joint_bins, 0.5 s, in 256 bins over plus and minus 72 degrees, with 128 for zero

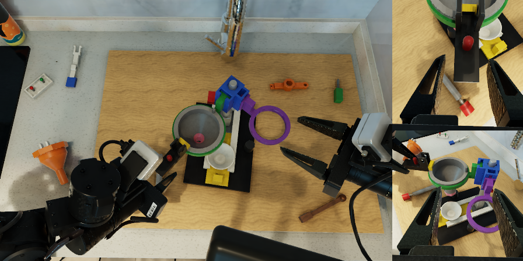R joints 30 89 -68 -14 39 -30, 382 -42 272, 28 92 -26, 96 -28 2, 50. L joints -47 74 -25 -34 25 5, 305 157 165, 74 -34 -58, -42 -91 0, 39. Camera 194 62 706, 34 10 -93, 27 -96 0

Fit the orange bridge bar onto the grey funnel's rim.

112 131 144 104 121 140 137 119 108 128 148 134 128 110
